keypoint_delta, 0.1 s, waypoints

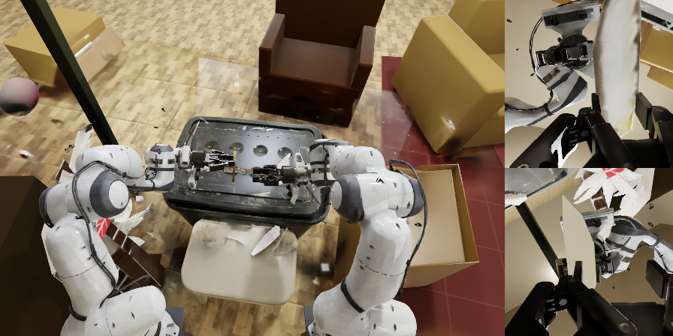R -1 999 640, -100 3 -1, -1 -49 -87, 69. L -91 972 696, 99 11 2, -6 36 93, 41. Camera 1177, -1 83 56, 100 1 0

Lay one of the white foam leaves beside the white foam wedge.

R504495489504515506499520493 L498498506498501462494533536
